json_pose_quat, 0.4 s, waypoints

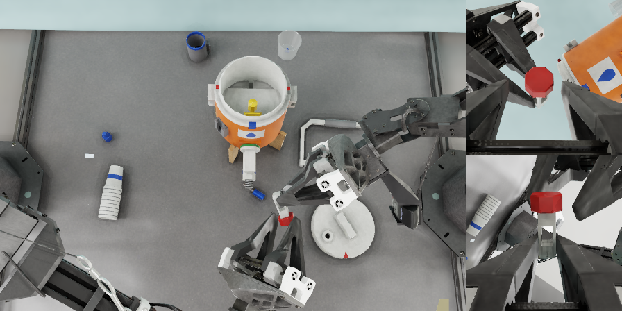R -36 -84 226, -46 78 -43, -55 13 83, 12. L -72 -83 212, 90 -44 -8, 20 56 -80, 41. Camera -145 -12 810, 28 1 -96, 2 -100 0
{"right": {"position": [-0.036, -0.084, 0.226], "rotation": [0.029, 0.387, -0.751, -0.535], "gripper": 0.012}, "left": {"position": [-0.072, -0.083, 0.212], "rotation": [0.522, -0.175, 0.714, -0.433], "gripper": 0.041}}

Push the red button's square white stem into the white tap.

{"right": {"gripper": 0.000}, "left": {"position": [-0.072, -0.083, 0.211], "rotation": [0.522, -0.174, 0.714, -0.433], "gripper": 0.035}}
